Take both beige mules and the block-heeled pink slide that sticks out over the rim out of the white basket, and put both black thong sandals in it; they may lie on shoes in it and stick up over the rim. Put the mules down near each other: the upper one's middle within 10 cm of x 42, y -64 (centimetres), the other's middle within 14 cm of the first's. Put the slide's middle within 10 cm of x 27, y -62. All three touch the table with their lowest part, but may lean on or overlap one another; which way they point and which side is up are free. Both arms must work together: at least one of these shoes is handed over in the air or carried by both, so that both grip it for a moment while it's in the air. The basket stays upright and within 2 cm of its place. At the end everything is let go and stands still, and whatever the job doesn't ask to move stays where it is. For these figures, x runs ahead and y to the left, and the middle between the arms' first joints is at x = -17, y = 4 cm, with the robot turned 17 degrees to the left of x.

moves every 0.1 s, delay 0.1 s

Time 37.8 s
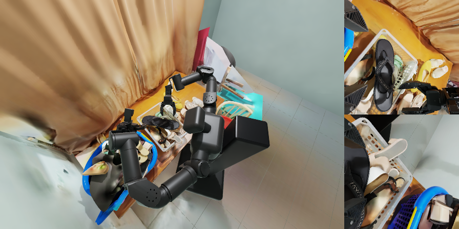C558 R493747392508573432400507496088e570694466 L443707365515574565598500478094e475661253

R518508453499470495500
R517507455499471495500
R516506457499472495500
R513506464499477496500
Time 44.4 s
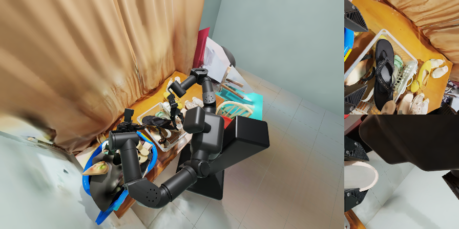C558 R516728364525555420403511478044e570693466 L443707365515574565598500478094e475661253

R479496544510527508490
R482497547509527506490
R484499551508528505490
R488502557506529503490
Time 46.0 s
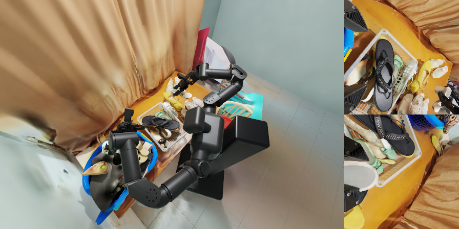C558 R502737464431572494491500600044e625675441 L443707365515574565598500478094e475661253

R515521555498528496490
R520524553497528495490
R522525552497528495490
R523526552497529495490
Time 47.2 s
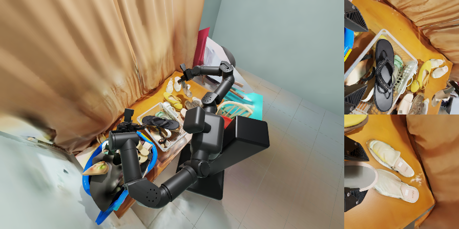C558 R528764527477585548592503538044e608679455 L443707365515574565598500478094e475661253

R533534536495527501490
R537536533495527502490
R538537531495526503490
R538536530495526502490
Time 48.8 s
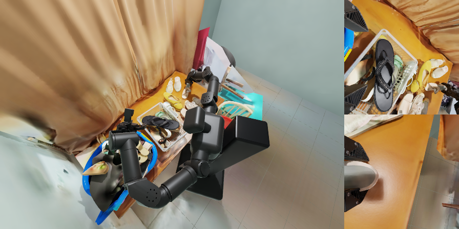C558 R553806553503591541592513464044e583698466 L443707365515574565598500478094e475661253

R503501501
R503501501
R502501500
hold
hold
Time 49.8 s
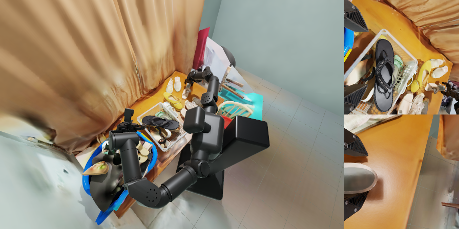C558 R554806553504591541592513464070e584697466 L443707365515574565598500478094e475661253

R500492500
R500485500
R498476500
R497472499
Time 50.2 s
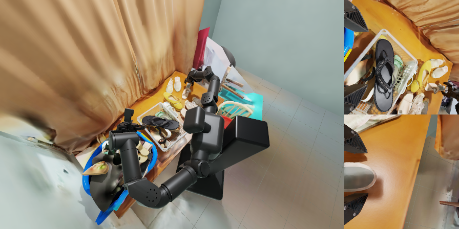C558 R555802553505591541592511464073e587695465 L443707365515574565598500478094e475661253

R496469499
R496467498
R496464496
R496462495
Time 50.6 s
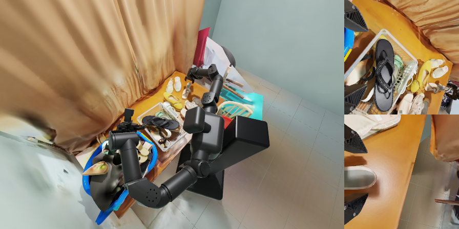C558 R555789552505591541592511463073e593690463 L443707365515574565598500478094e475661253

R495460494
R495460493
R496465494
R496471495
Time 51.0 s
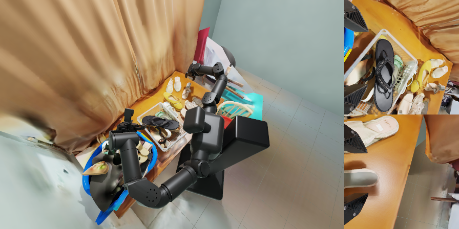C558 R555774549505591541592512463073e599686461 L443707365515574565598500478094e475661253

R497483498
R497493500
R499498500
R499498500
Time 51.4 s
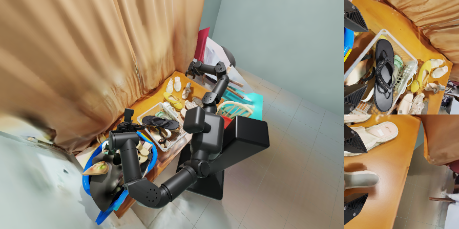C558 R554770548504591541592512464073e601684460 L443707365515574565598500478094e475661253

R499498500
R499498500
hold
hold
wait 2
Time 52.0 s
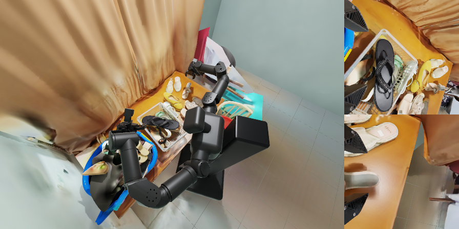C558 R554770548504591541592512464073e601684460 L443707365515574565598500478094e475661253

hold
hold
hold
hold
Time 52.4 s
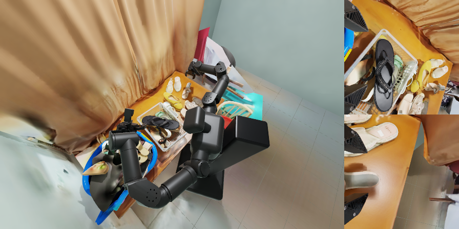C558 R554770548504591541592512464073e601684460 L443707365515574565598500478094e475661253

hold
hold
hold
hold
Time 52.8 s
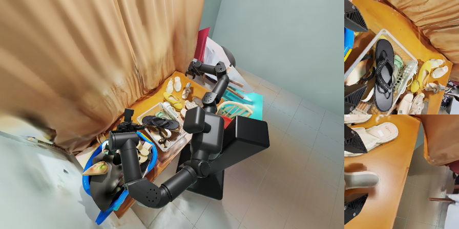C558 R554770548504591541592512464073e601684460 L443707365515574565598500478094e475661253

done
